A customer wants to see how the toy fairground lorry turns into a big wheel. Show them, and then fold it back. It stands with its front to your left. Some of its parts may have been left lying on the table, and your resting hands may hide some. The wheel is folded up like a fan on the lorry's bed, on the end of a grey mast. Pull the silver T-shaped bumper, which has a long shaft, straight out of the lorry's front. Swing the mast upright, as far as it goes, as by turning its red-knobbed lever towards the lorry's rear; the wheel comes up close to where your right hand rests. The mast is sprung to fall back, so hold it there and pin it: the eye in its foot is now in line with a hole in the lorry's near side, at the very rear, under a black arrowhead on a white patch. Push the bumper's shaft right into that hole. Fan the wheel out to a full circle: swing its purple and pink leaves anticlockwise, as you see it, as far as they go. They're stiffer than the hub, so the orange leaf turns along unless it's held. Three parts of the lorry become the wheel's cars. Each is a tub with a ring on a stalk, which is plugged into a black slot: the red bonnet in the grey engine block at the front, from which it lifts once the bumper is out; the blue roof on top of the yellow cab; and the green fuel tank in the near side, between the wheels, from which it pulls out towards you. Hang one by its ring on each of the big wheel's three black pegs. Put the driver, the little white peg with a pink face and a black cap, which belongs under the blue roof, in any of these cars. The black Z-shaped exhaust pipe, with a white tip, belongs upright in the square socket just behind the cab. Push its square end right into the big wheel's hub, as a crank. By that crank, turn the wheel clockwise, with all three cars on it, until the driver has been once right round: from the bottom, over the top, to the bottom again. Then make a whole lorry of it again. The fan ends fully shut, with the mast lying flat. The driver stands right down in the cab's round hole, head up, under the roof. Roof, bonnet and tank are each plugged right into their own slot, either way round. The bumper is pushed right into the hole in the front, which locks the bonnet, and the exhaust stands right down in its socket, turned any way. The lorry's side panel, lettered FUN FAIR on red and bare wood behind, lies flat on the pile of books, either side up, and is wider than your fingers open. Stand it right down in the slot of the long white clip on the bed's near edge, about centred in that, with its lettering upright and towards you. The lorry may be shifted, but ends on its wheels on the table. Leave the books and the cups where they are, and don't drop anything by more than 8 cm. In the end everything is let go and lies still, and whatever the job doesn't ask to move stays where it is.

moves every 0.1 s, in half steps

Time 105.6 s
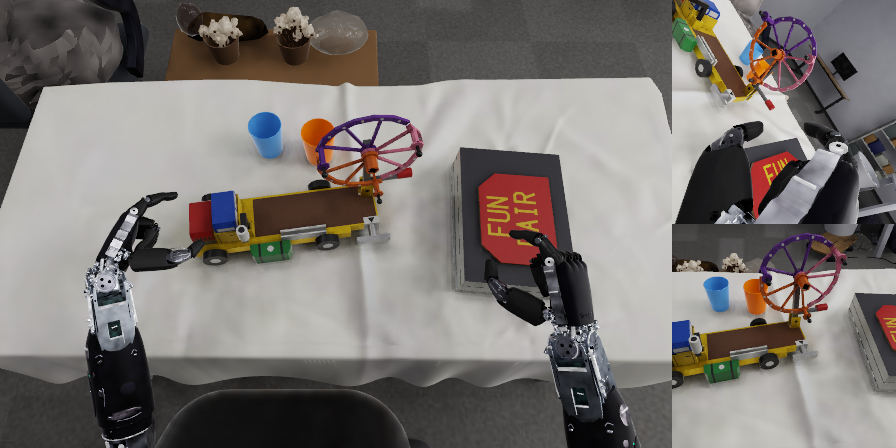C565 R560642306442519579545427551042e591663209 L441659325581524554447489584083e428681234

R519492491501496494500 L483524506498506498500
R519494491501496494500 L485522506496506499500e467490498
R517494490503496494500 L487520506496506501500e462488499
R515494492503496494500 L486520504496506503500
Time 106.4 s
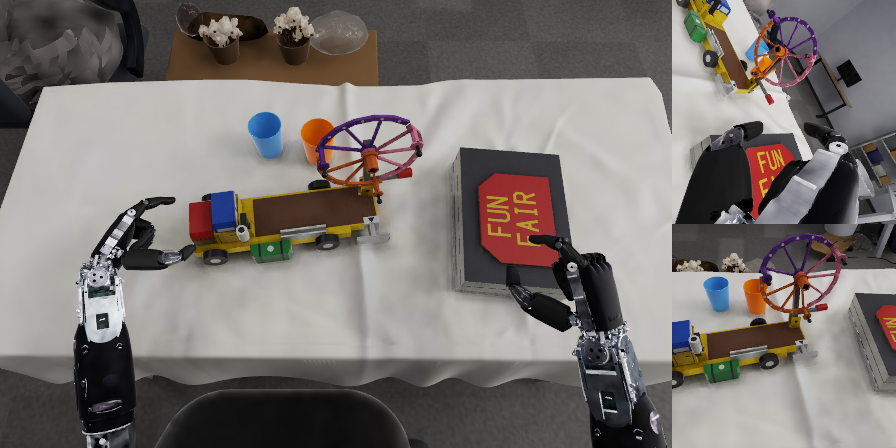C565 R566640304439522577538423552042e594659207 L436666327585525546454493588083e422678235

R504498497 L497506504e478490499
L499512504500502500500
L501514504
L501510504498504500500
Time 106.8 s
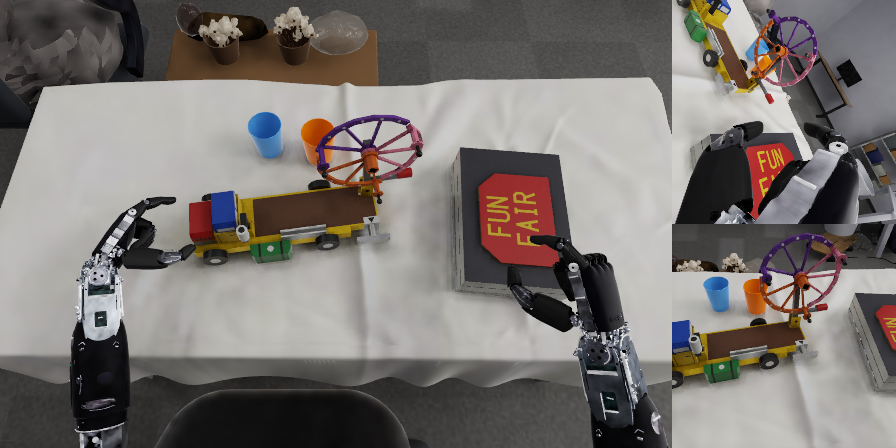C565 R566640304440522577538423552042e594659207 L436668328586525545455493589083e419677235

L501508504
L501506504
L501508504e486494502
L501508504500502498500e484492502
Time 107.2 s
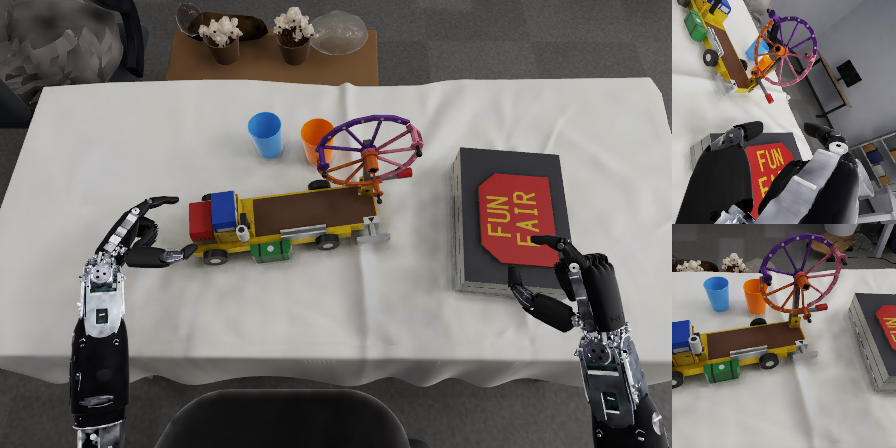C565 R566640303440522577538423552043e594659207 L436670329586525544456494590083e418677236

L498508502
L498508502500502500500
L501508504
L501508504500504500500
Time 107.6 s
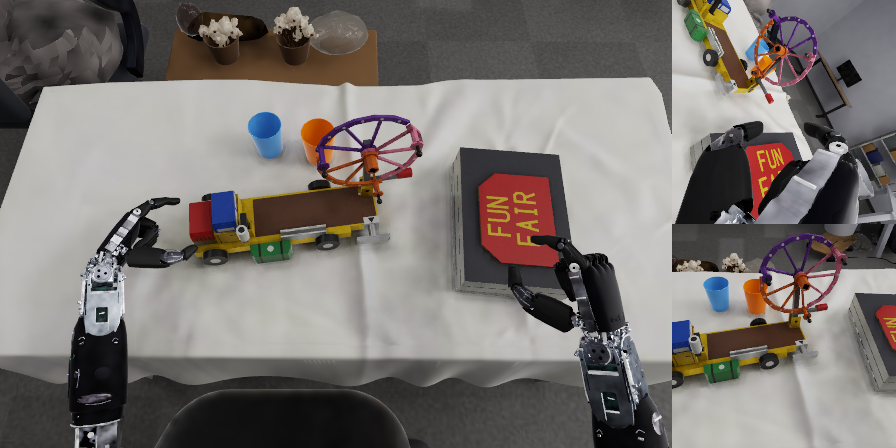C565 R566640303440522577537423552043e594659207 L436672329587525542458494590083e417676236

L501506504
L501506504
L500504502
hold
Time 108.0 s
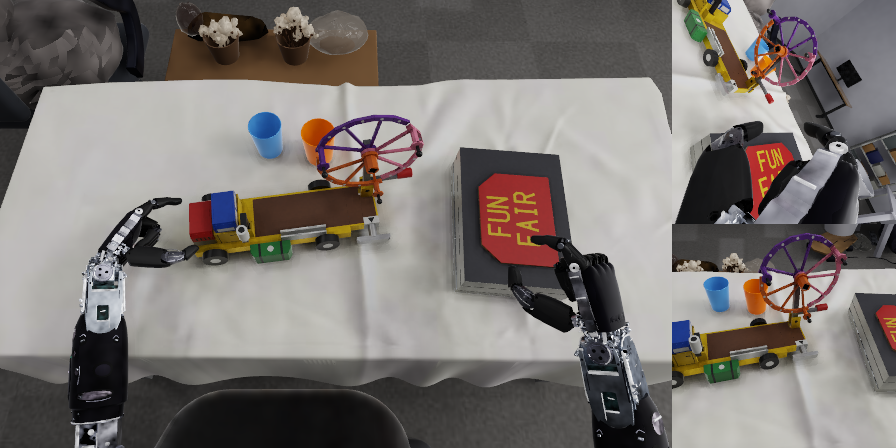C565 R566640303440522577537423552043e594659207 L436673330587525541459494591083e417676237

hold
hold
L511500505500504500500
L521502509500506500500
L521502507
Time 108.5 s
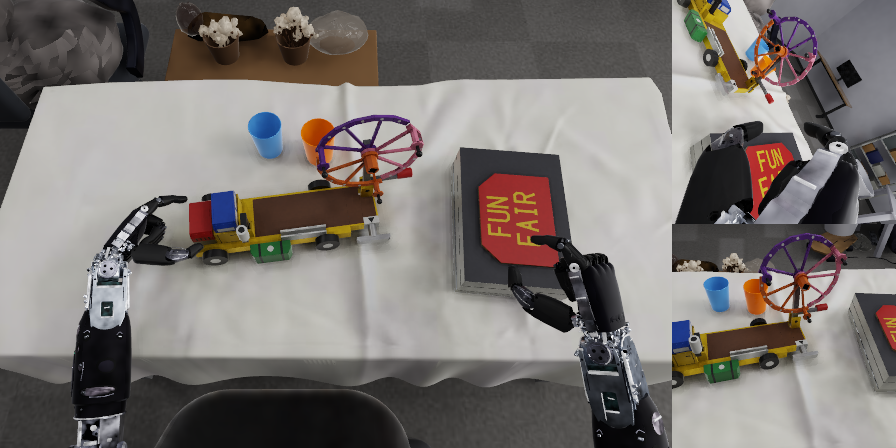C565 R566640303440522577537423552043e594659207 L439673331588525539461494592083e418676238

L521504507
L521506509
L521506509
L511502505500500500460
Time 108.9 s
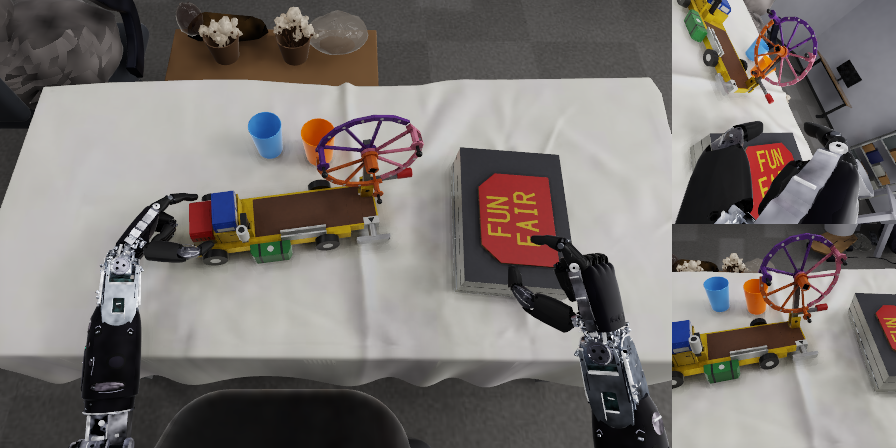C565 R566640303440522577537423552043e594659207 L442674332589525539461494592078e419676240

L502500502500500500460
L500500500498500500460
L500502500498500500460
L500502500500500502460
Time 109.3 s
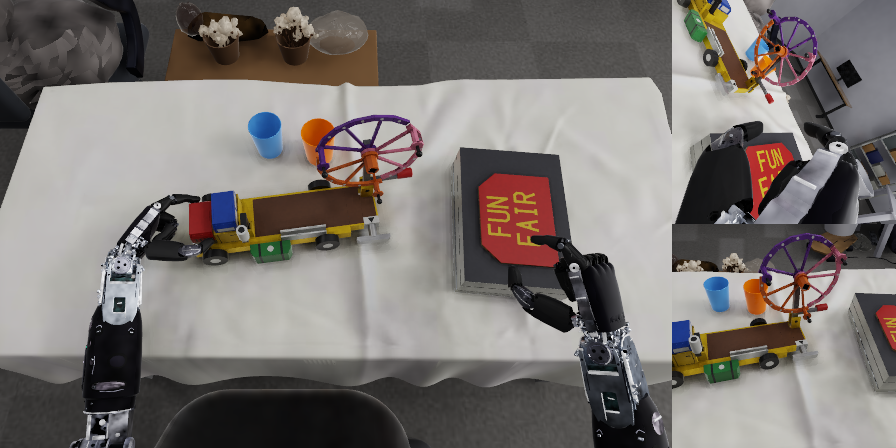C565 R566640303440522577537423552043e594659207 L443674333589525539461494592073e419676240

L500488500
L500476500
L500476500
L500476500
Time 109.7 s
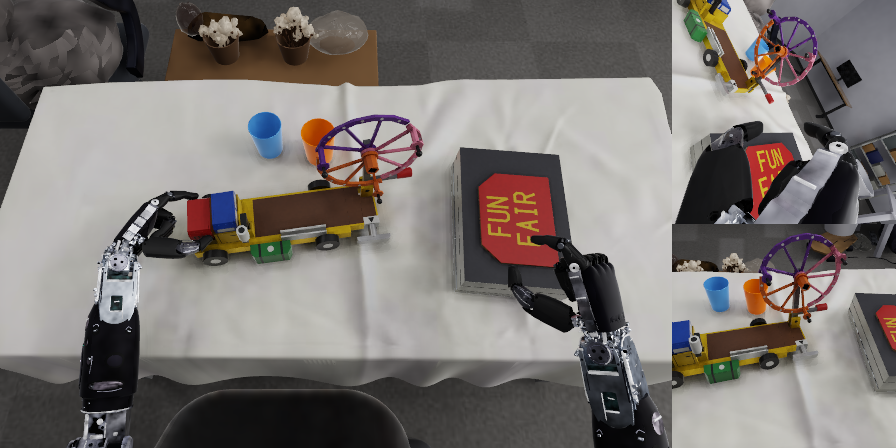C565 R566640303440522577537423552043e594659207 L443671333588526539461494592073e419676240

L500472500
L500476500
L500476500e484492504
L500472500e482490504
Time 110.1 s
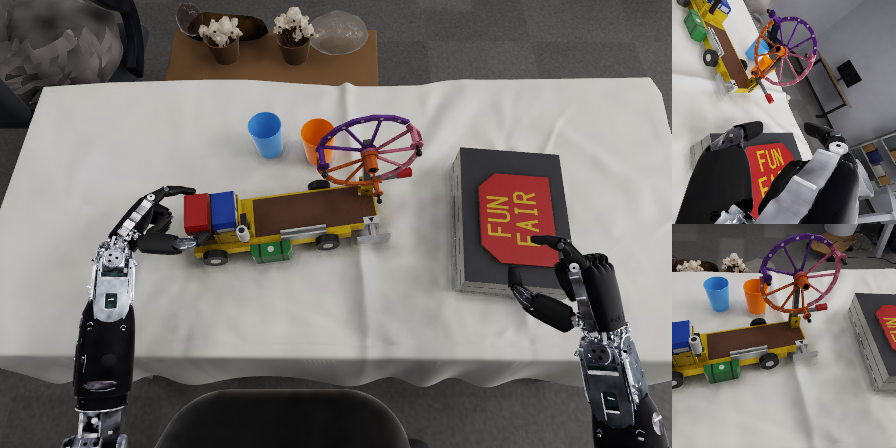C565 R566640303440522577537423552043e594659207 L443666332588526539461494592073e417675241

L500476500
L500488500
L500496500
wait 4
L501488494502502502490
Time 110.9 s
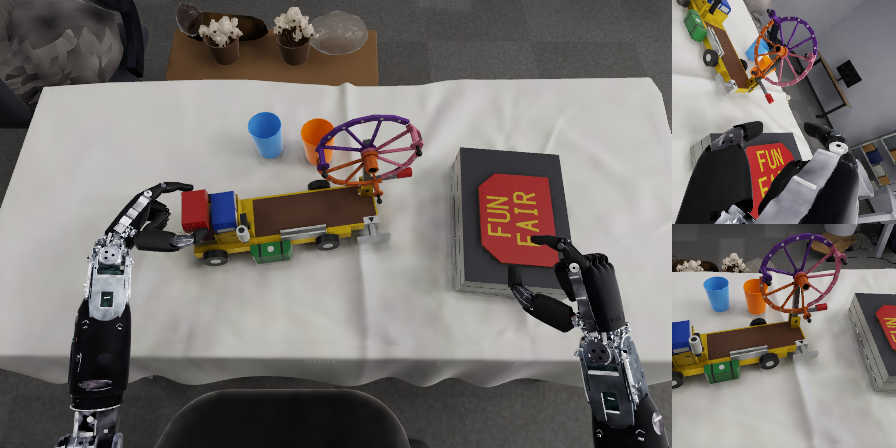C565 R566640303440522577537423552043e594659207 L443663332588526539461493592073e416674241

L502480486503504504490
L502478482503504506490
L502480482503502506490
L504480483505502505490
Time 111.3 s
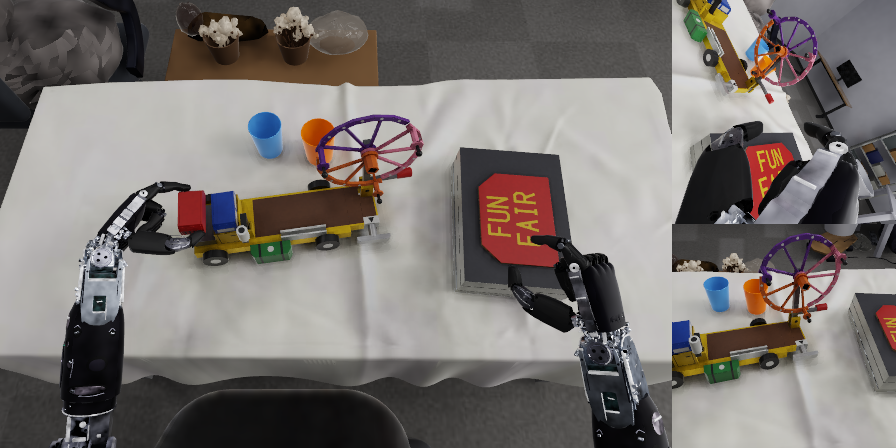C565 R566640303440522577537423552043e594659207 L443658329588528538464490593073e414673240

L502488488
L502488488503502506490e481492492
L506486483505504509490e477490491
L508482481508504511490
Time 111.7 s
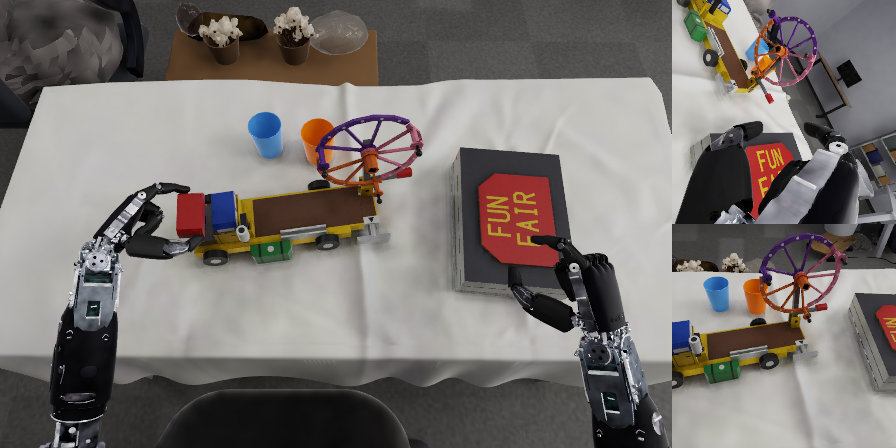C565 R566640303440522577537423552043e594659207 L445655326588531536467485593073e411672238

L508482481507504509490
L508482481509504509490
L508484481507504509490
L509486481510504511490
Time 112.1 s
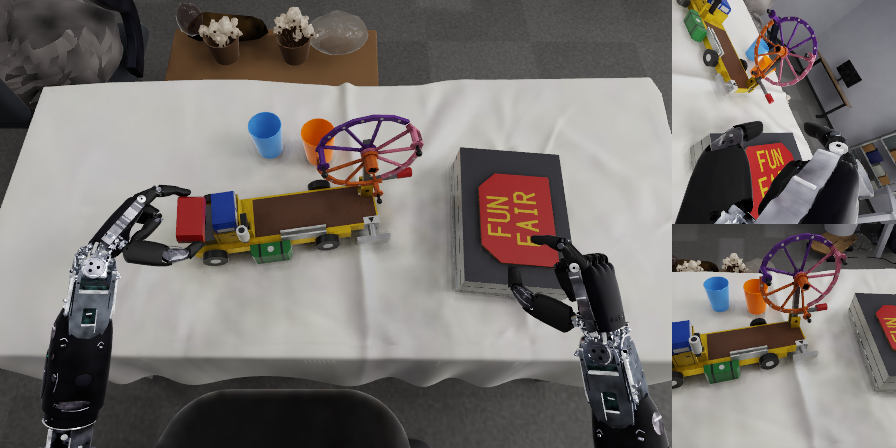C565 R566640303440522577537423552043e594659207 L446651322587535536471477593073e408671237

L511486480512504513490
L513486480512504513490
L513486480512504513490
L508492487509502509490
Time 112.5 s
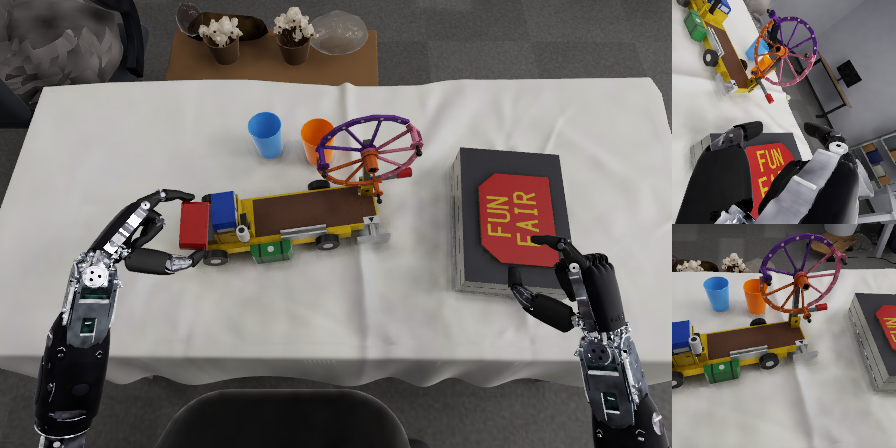C565 R566640303440522577537423552043e594659207 L449648318585539536476467591073e407670235

L511496488512502511490
L516494484514504514490
L520492481516504514490
L514494486512502511490
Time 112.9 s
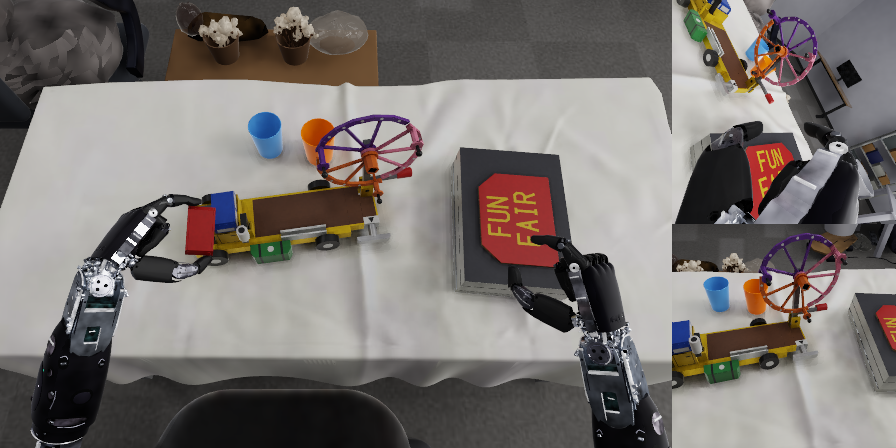C565 R566640303440522577537423552043e594659207 L452646315582543539482456588073e405670234

L516496486512504513490e487490494
L520496485516504516490
L522496483519504518490
L513498488511502509490
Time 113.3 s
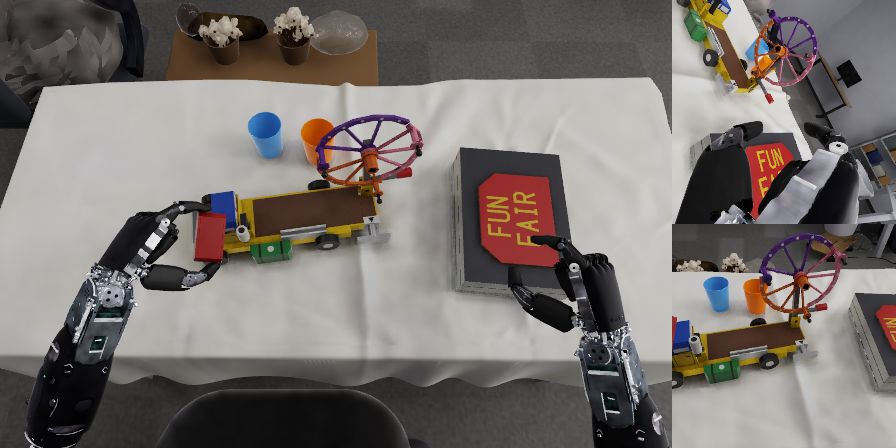C565 R566640303440522577537423552043e594659207 L456645312578547541489445583073e403668233

L513500490511502509490
L520500487518502516490
L524500485519504518490
L524502487518504516490
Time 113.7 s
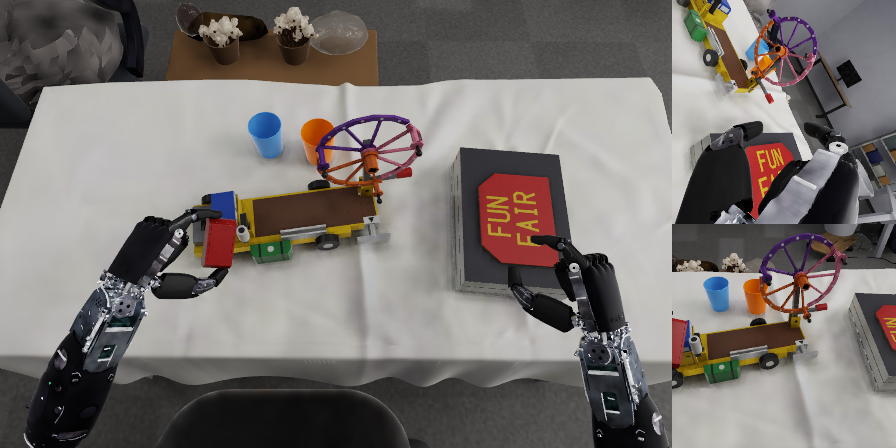C565 R566640303440522577537423552043e594659207 L460645310574549546497435576073e402667233

L524502487520504515490
L522502487518502516490
L523504489518502516490
L527504490521502517490
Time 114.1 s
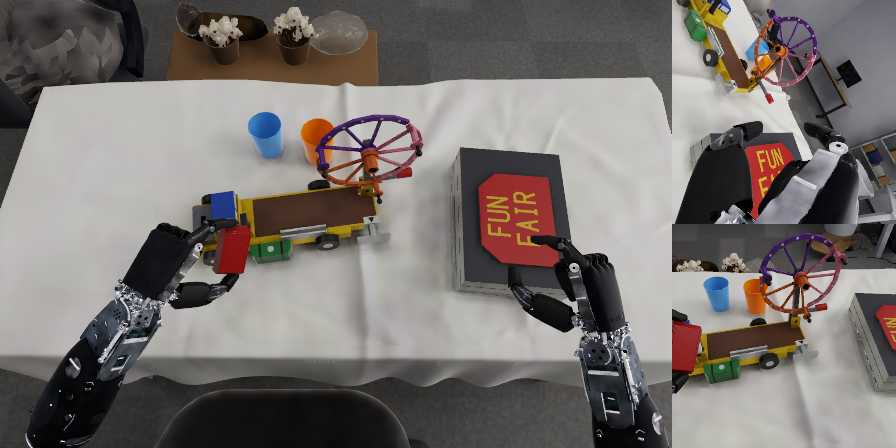C565 R566640303440522577537423552043e594659207 L465646307568551552506425566073e401666233

L525504491518502516490
L525504491518502516490
L525506493521502517490
L525504493520502515490
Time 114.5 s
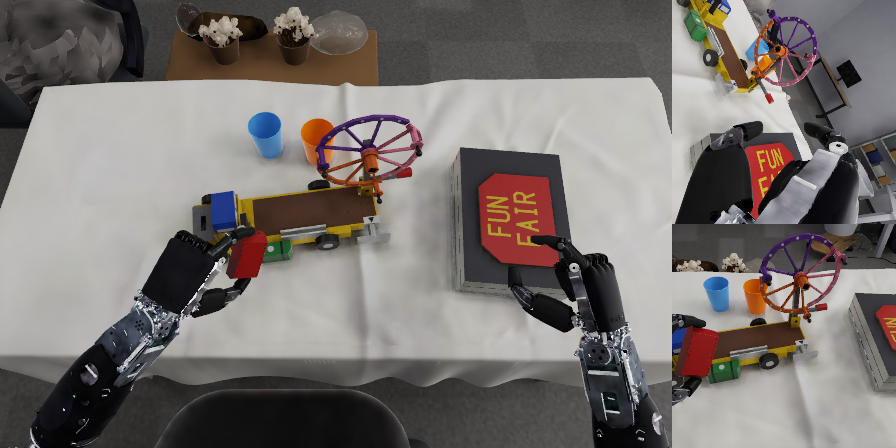C565 R566640303440522577537423552043e594659207 L470647306563551559517417554073e400665235

L525506493518502516490
L525506493520502515490
L524506495518502516490
L526508497518500516490
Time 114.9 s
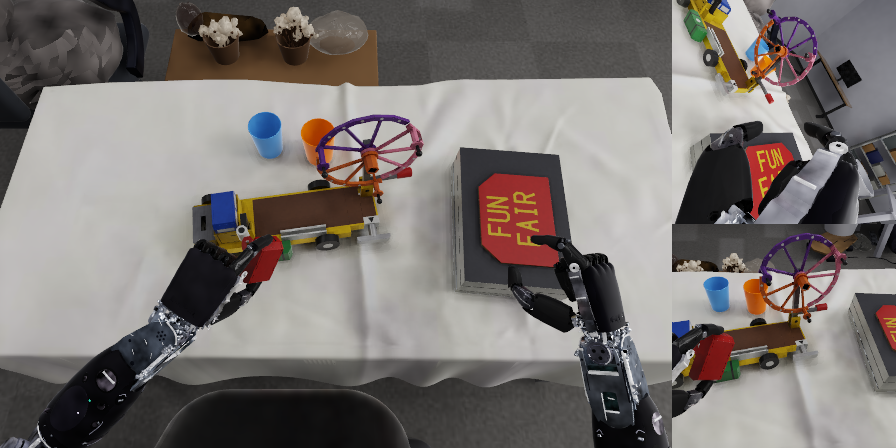C565 R566640303440522577537423552043e594659207 L475648304557550566527413542073e400664237

L526508497520500515490
L526510497518500516490e499490520
L526510499518500516490e501490524
L526510499521500517490
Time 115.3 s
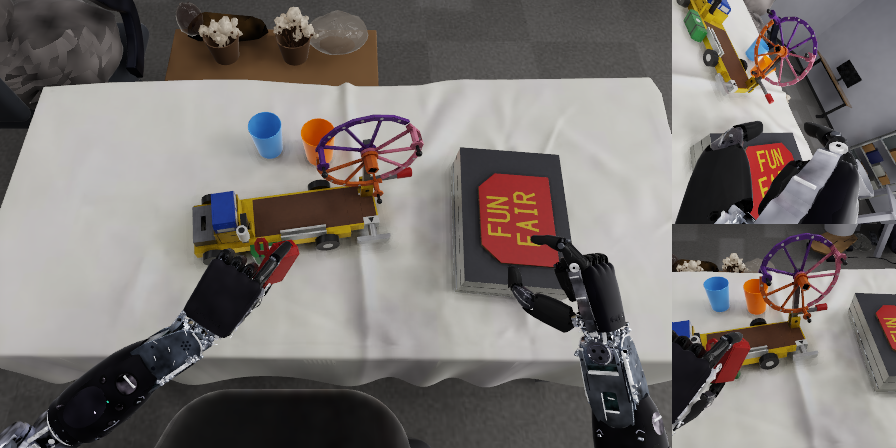C565 R566640303440522577537423552043e594659207 L481650304551546573538412529073e401663242

L526510499518500516490
L526510500516500516490
L526512500518500516490
L526512500518500516490
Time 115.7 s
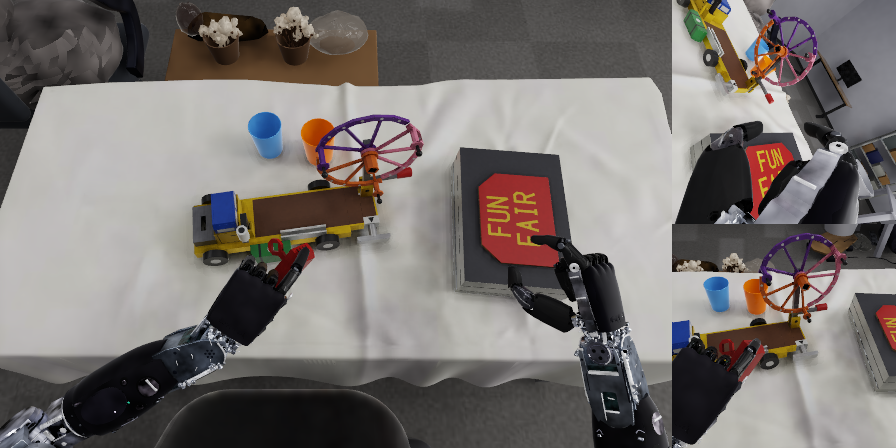C565 R566640303440522577537423552043e594659207 L486652304545541579549414517073e403663246

L527512502518498516490
L527512504518498516490
L527512502517500518490
L527512504517500518490
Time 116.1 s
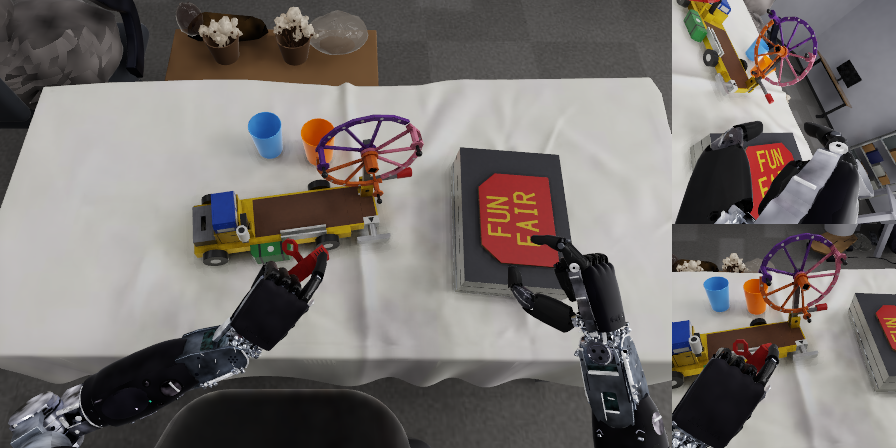C565 R566640303440522577537423552043e594659207 L491655304539536585559420507073e406663250

L527512506518498516490
L527514506518498516490
L518508502510500511490
L517508504510500511490
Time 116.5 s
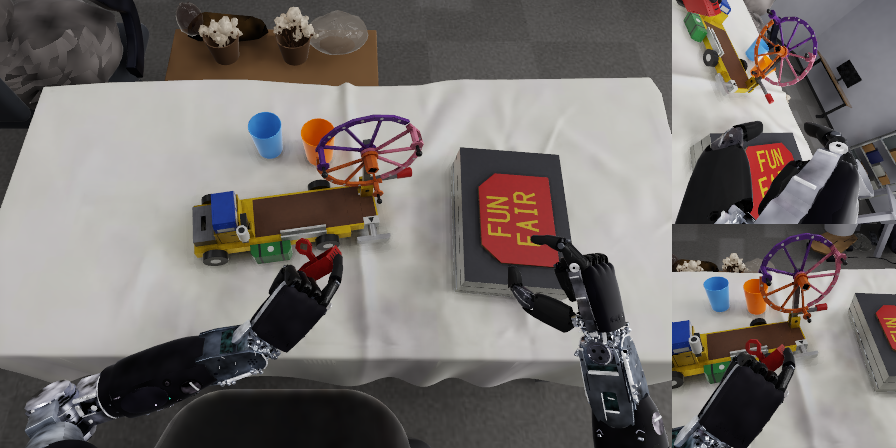C565 R566640303440522577537423552043e594659207 L495657305535530589567426499073e409664254

L521512507514498514490
L525514509516498516490
L519508506512500511490
L517510508510498513490
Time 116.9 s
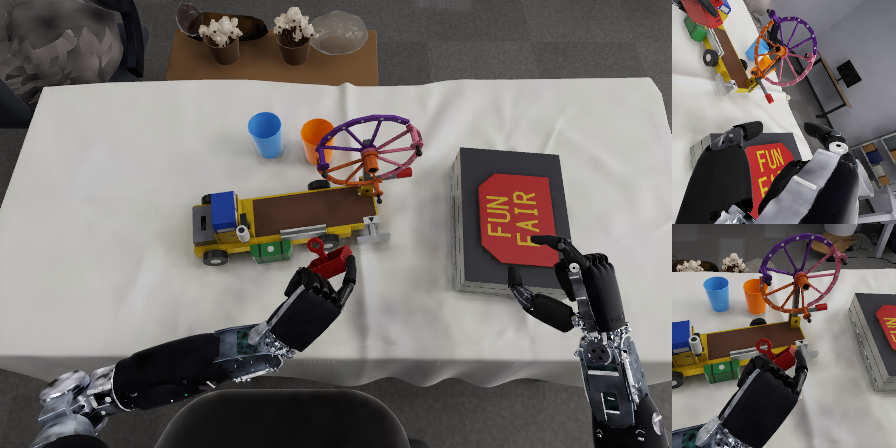C565 R566640303440522577537423552043e594659207 L499659307531525592574433493073e413664257

L521514509512498516490
L526514511514498516490
L519510508512498513490
L517510510510498513490
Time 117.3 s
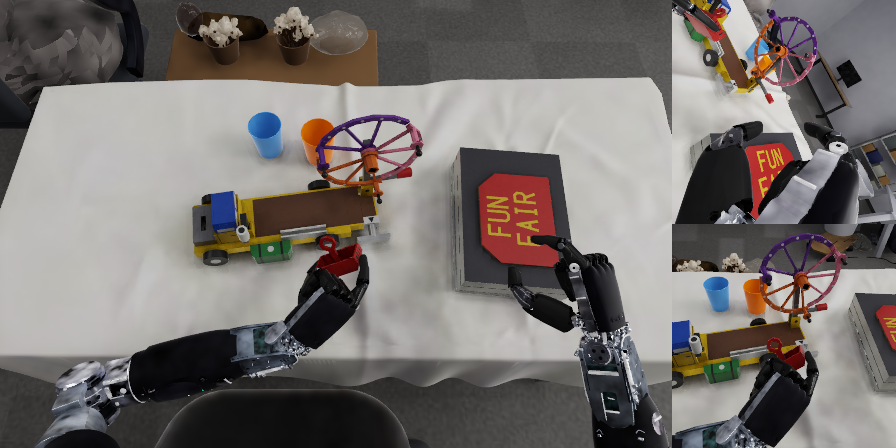C565 R566640303440522577537423552043e594659207 L503662309527519594581442489073e417664260

L520512513512498515490
L524512513514498516490
L519510509512498513490
L518510512510498513490
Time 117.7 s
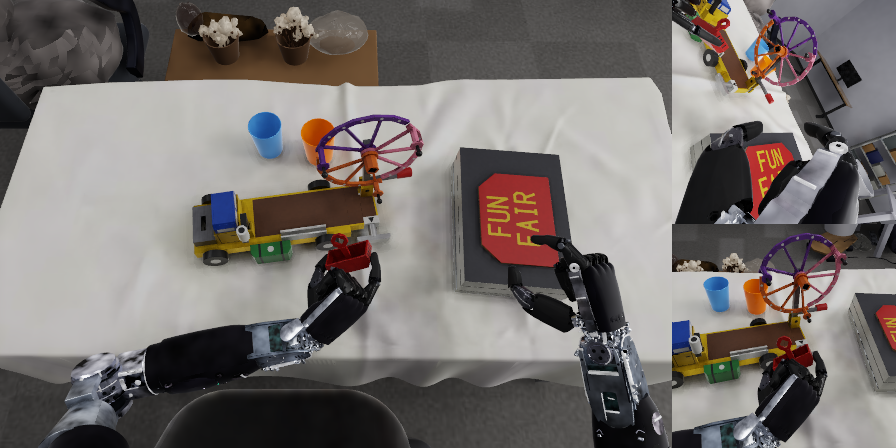C565 R566640303440522577537423552043e594659207 L507664311523513596586452486073e421663263

L520512515510498515490
L522512517510498517490
L521512517510496515490
L519512518510496515490
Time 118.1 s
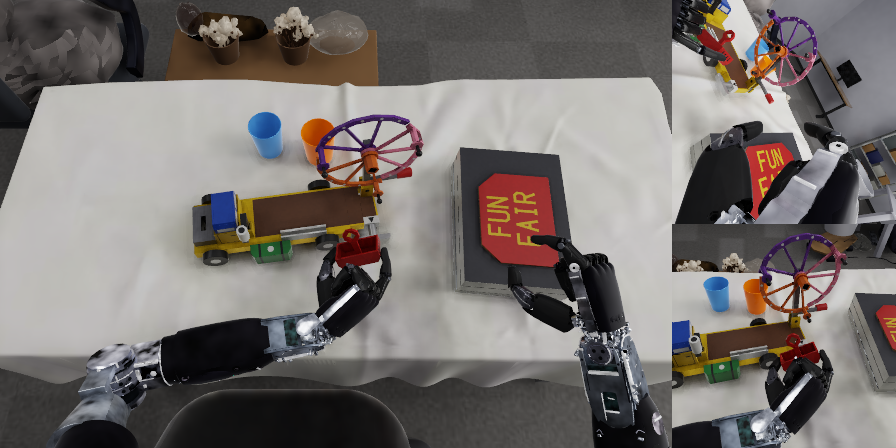C565 R566640303440522577537423552043e594659207 L511666315520508598592463485073e426662266

L519512518510498515490e522482525
L519510520510498515490e522478529
L519508522510498515490
L514508516506498511490
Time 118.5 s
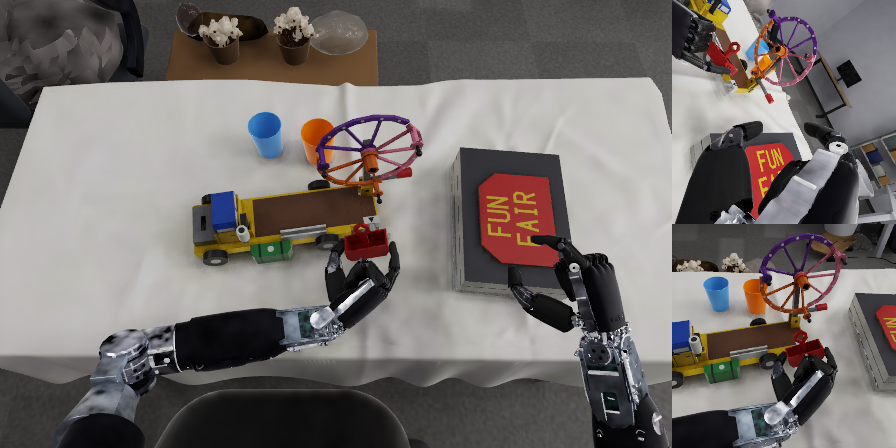C565 R566640303440522577537423552043e594659207 L514669319517504598595473484073e430659271

L512508516506498511490
L515508518506496511490e521478521
L515508520506496511490e521476523
L513502518506500511490
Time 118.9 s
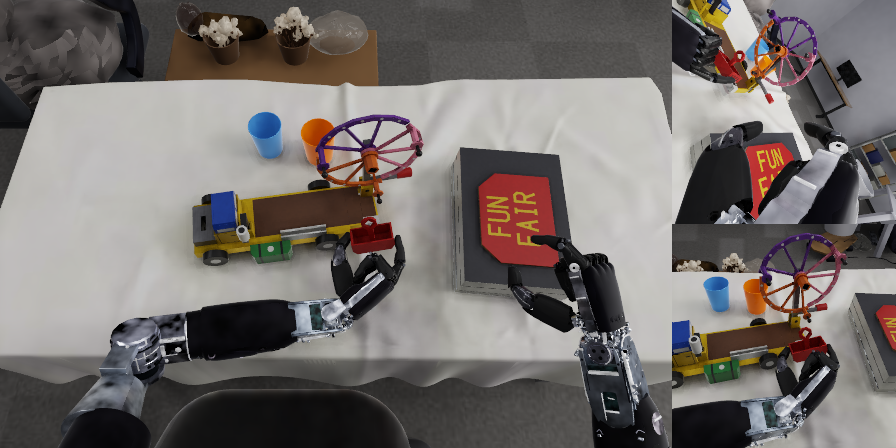C565 R566640303440522577537423552043e594659207 L517670323515502599597481486073e434656274

L510506517503498510490
L510506515503498510490
L510506513503498510490
L508504511503500508490e514484512
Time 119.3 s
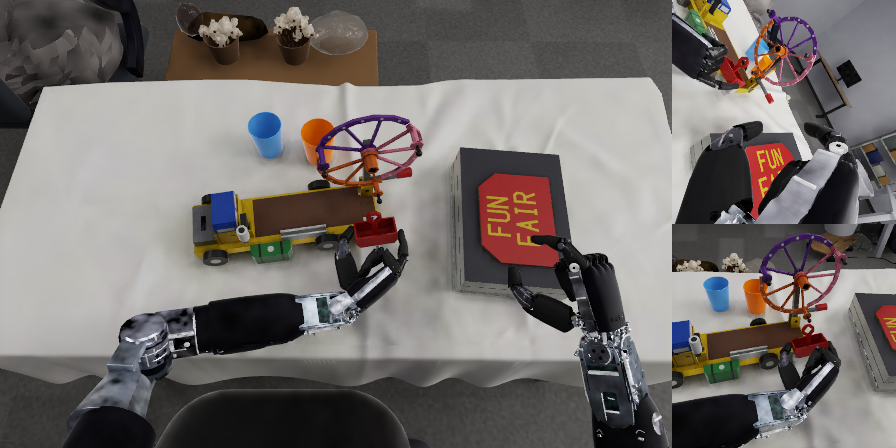C565 R566640303440522577537423552043e594659207 L518672326513501599598488487073e437655275

L508504511503500506490e512482513
L506500511
L505502509501498504490
L505502509501498504490
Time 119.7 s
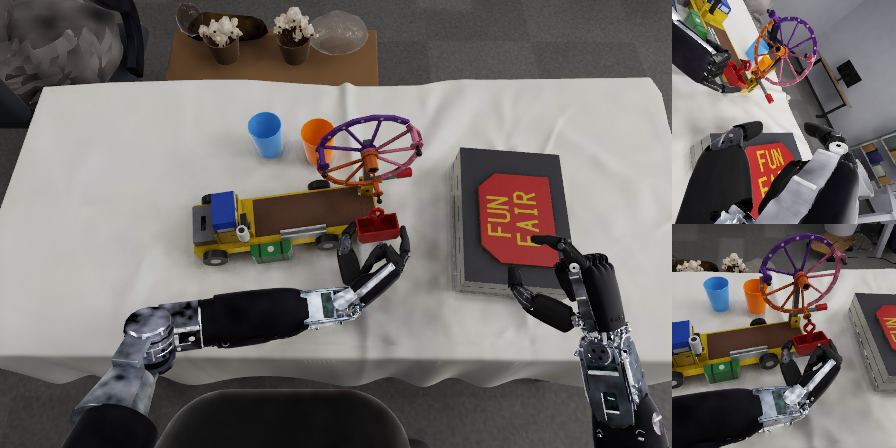C565 R566640303440522577537423552043e594659207 L519672328512500599599491488073e439653277

L505502507501500504490
L505502507501500504490
L505504507503498506490
L505504507
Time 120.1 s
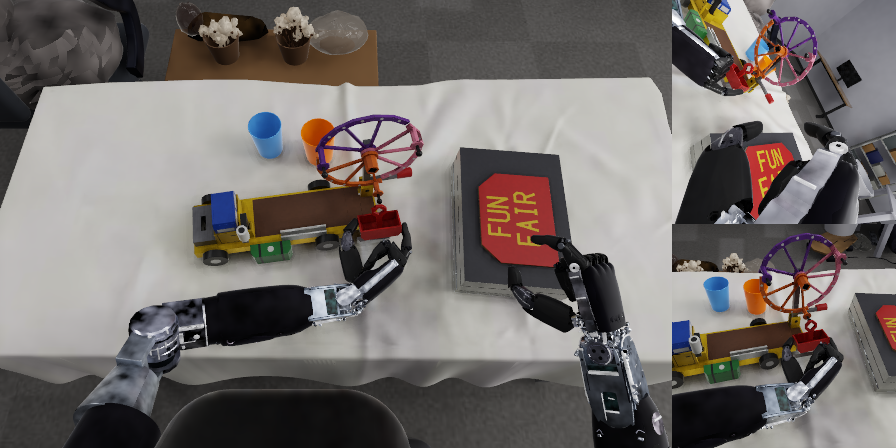C565 R566640303440522577537423552043e594659207 L520673330511499599599494489073e441652277

L505502507501500504490
L505502509e509488507
L505502509501500504490e511488507
L505500507503498506490
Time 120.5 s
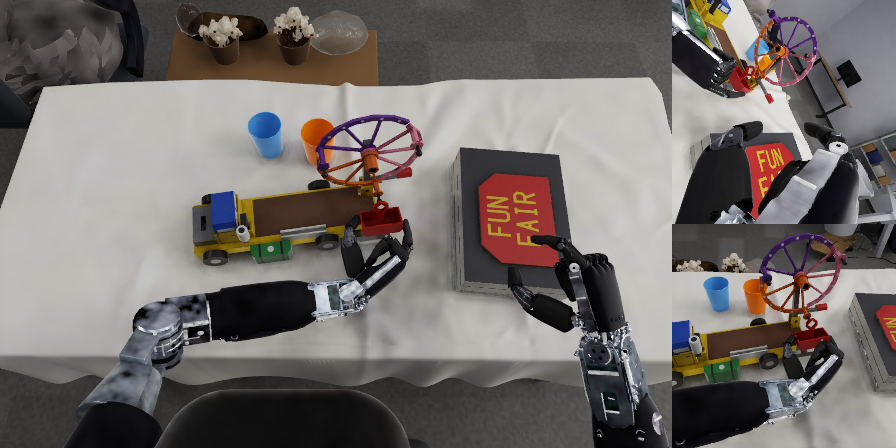C565 R566640303440522577537423552044e594659207 L521673332511499599599497489073e443651278

L505502507
L503502504
hold
hold
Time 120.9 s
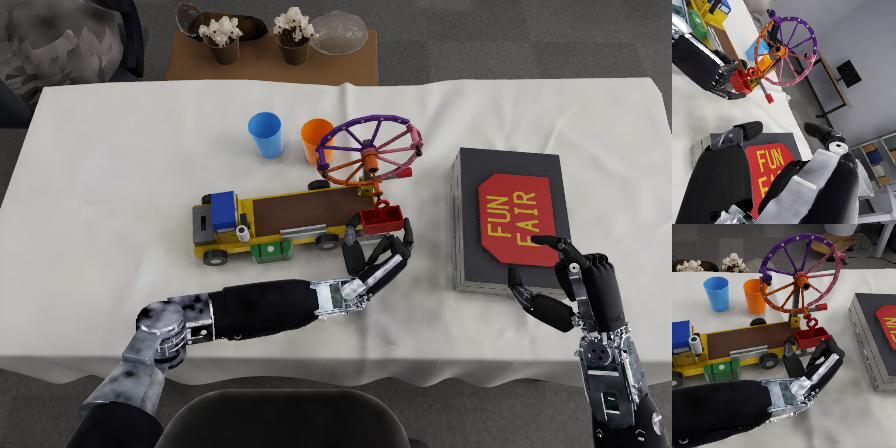C565 R566640303440522577537423552044e594659207 L521673332510499599599498490073e444651278

hold
L501502504502500502490
L499504510506500503490
L501502510506500503490
L501502508
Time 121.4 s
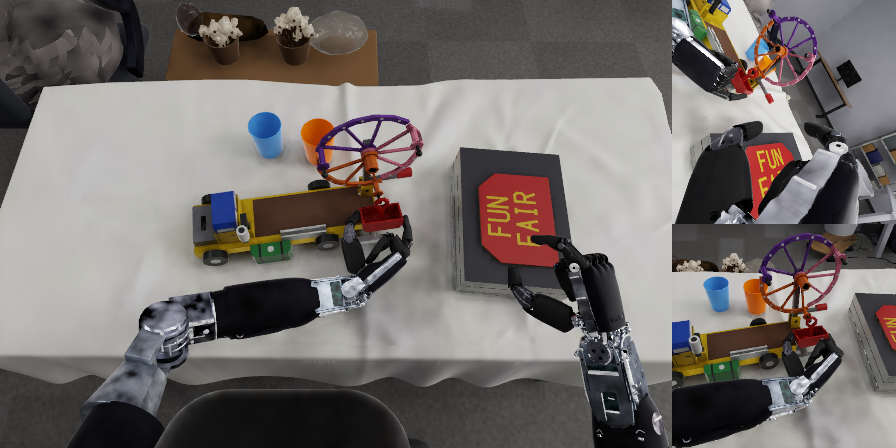C565 R566640303440522577537423552044e594659207 L521674334510496599600499490073e444651278

L501500508
L499500508
L499500508
L499500508
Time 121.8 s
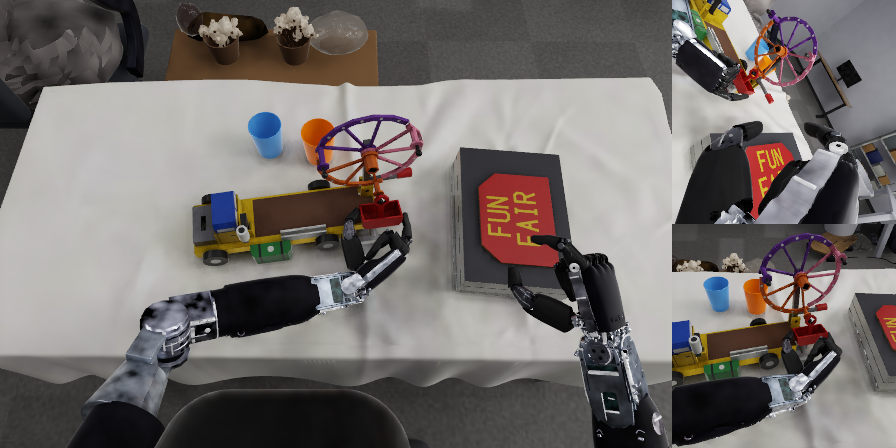C565 R566640303440522577537423552044e594659207 L521674335510496599599500490073e445651278

L499500508
L499500508
L499498508
L499502508
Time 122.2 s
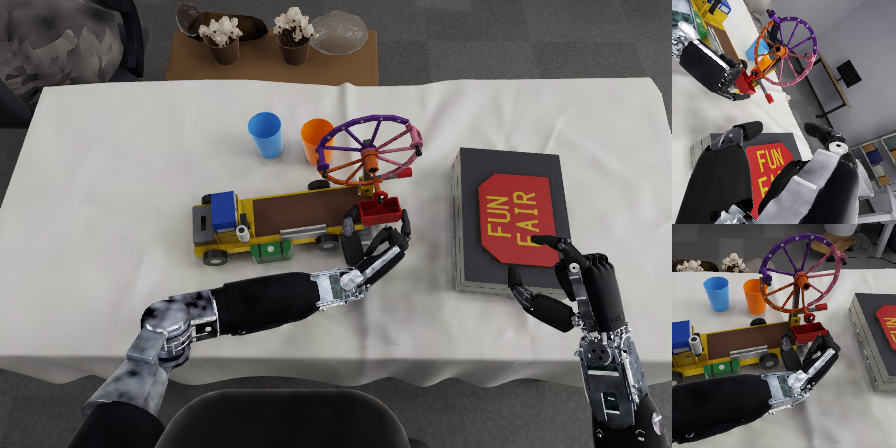C565 R566640303440522577537423552044e594659207 L520674337510496599599500490073e445650279

L499504508
L501504504
L499502504
L498502502
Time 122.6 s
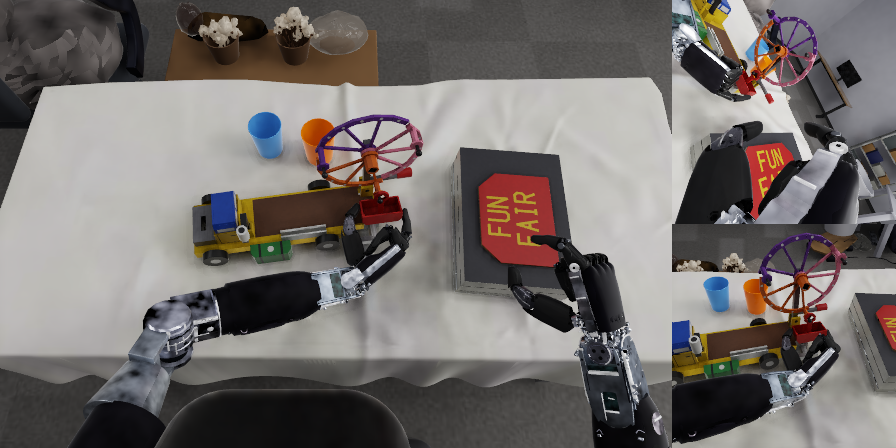C565 R566640303440522577537423552044e594659207 L521674337511496599599500489073e446650279

L496502503
hold
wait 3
L498500502500500500524
L498500502500500500524
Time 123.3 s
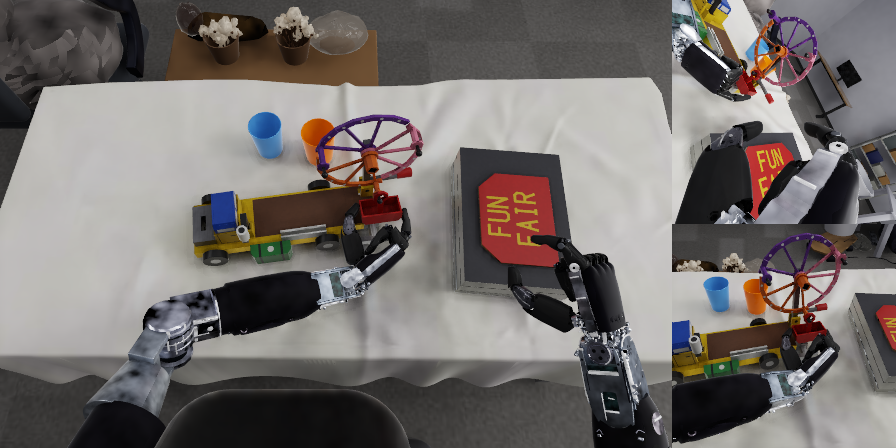C565 R566640303440522577537423552044e594659207 L520674338510496599599500490078e446650279

L500500500500500500519
L504500497500500500506
L504500497
L504500497
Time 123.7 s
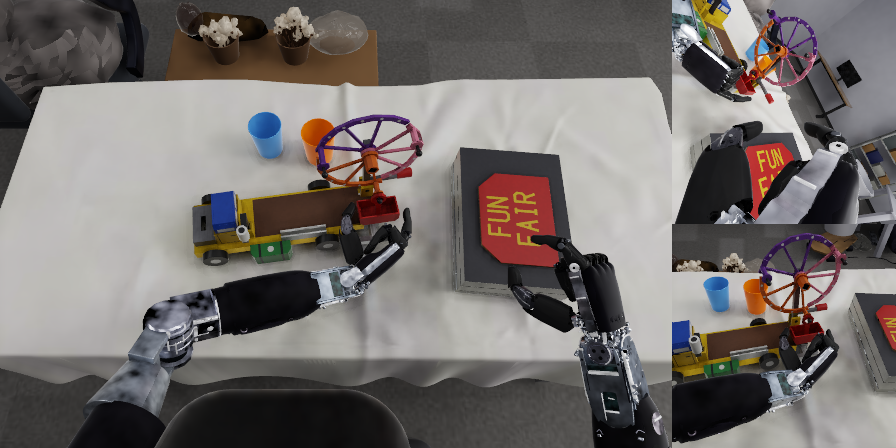C565 R566640303440522577537423552044e594659207 L520675338510496599600500490085e446650279

hold
L500500486
L499500476
L496504472
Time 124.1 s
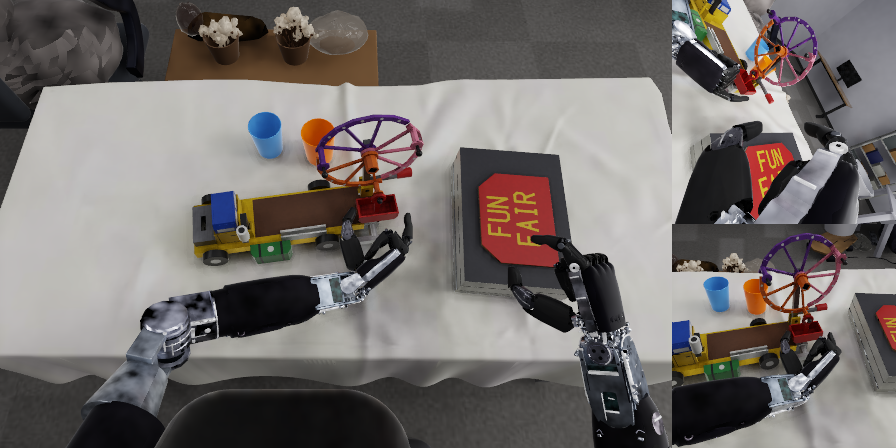C565 R566640303440522577537423552044e594659207 L520674335510496599600500490085e444651278

L495504478
L491498481496500497500
L487492480493498493500
L485490478493498493500
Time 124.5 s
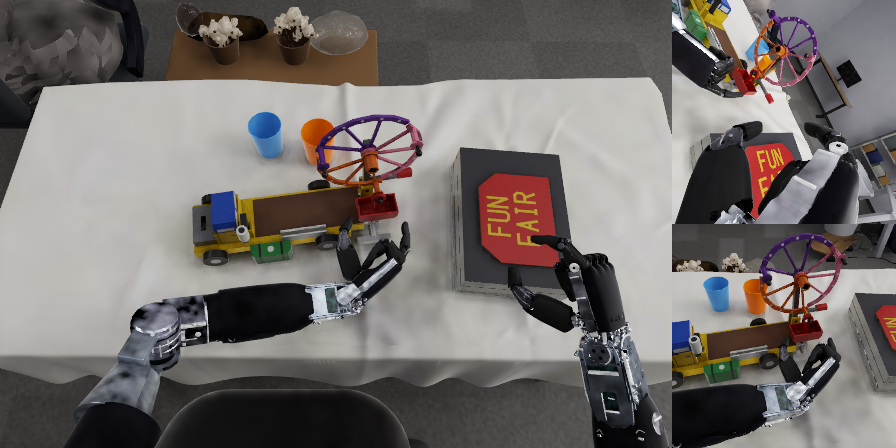C565 R566640303440522577537423552044e594659207 L519674330510498600599496490085e441651278

L485490476491498493500
L490494485493498495500
L488492489493498495500
L482490486489498491500
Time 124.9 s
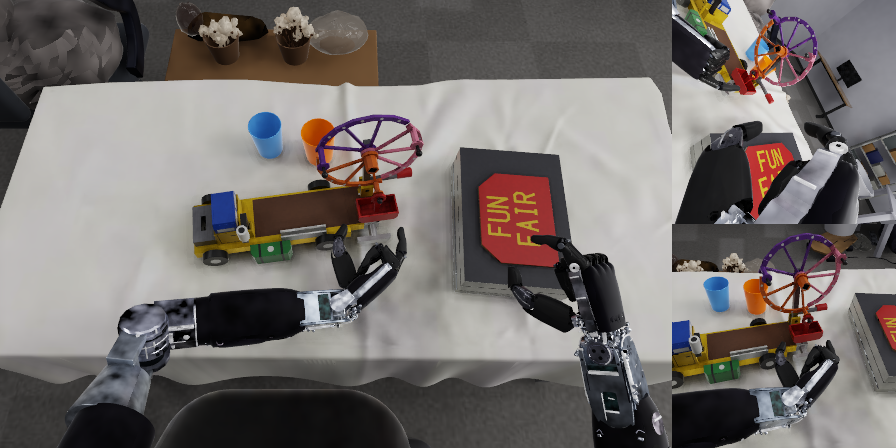C565 R566640303440522577537423552044e594659207 L516672327508504600599491492085e437652277

L478486485488496489500
L478486485488496489500
L482488486489498491500
L480490489489496491500
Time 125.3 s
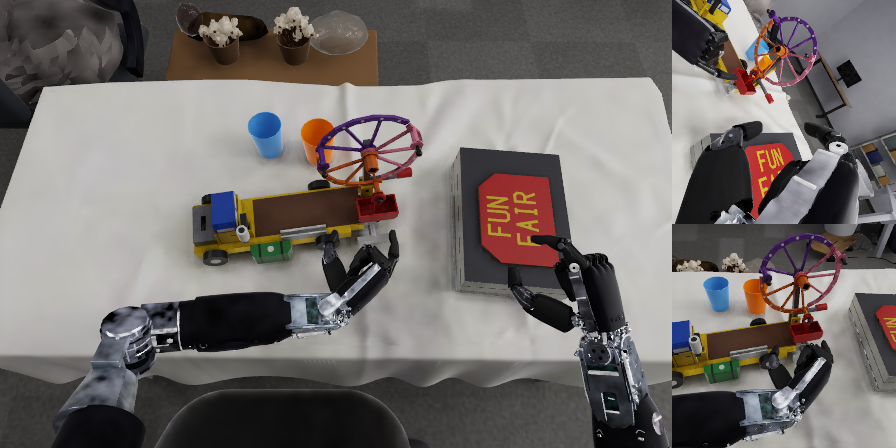C565 R566640303440522577537423552044e594659207 L512669324507512599599484495085e432652276

L478488489487496490500e476518483
L476486489487496490500e475522479
L476488487487496490500
L483492490489496493500
